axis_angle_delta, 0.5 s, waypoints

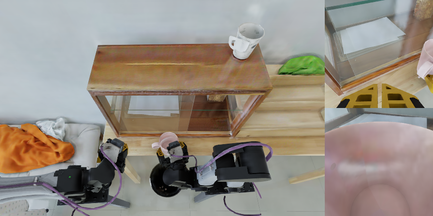R 162 -70 56, 92 29 -28, 30 -95 1, 76. L 144 110 167, 81 -46 -35, -50 -87 -1, 0. Camera -107 -43 889, 49 -1 -87, -6 -100 -3

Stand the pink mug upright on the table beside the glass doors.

right position: 1.9 7.6 0.0; rotation: 0.44 -0.43 0.78 11.4; gripper: 6.0
left position: 0.0 0.0 0.0
